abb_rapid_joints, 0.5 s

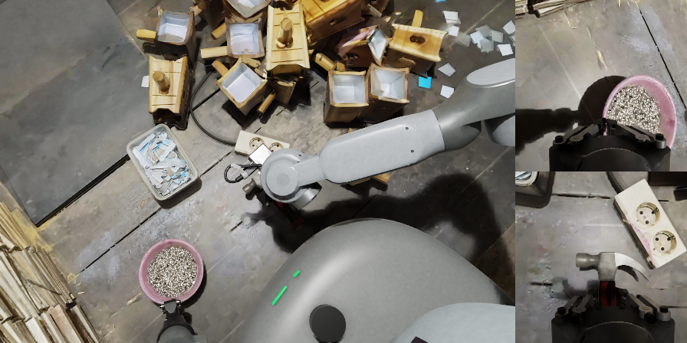R joints -32 56 -42 88 111 -27 63, 355 -138 63, 11 -1 -99, -6 -100 0, 24. L joints 61 -47 17 -96 -116 -14 -45, 346 208 65, 37 -5 -93, 77 -55 34, 5. Camera 262 9 1012, 15 -17 -97, -74 -68 0
T_ROB_R: MoveAbsJ [-31.5,55.8,-41.5,87.7,111.1,-27.1,62.8], vmax, fine, tool0;
T_ROB_R: g_MoveTo 24.2;
T_ROB_L: MoveAbsJ [60.5,-47.0,16.5,-96.0,-115.8,-13.6,-45.1], vmax, fine, tool0;
T_ROB_L: g_MoveTo 4.5;

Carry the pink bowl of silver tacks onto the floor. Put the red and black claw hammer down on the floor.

T_ROB_R: MoveAbsJ [-29.0,58.8,-48.3,79.1,108.1,-26.9,54.3], vmax, fine, tool0;
T_ROB_R: g_MoveTo 55.3;
T_ROB_L: MoveAbsJ [61.2,-48.7,15.6,-92.4,-115.2,-12.5,-42.7], vmax, fine, tool0;
T_ROB_L: g_MoveTo 33.5;
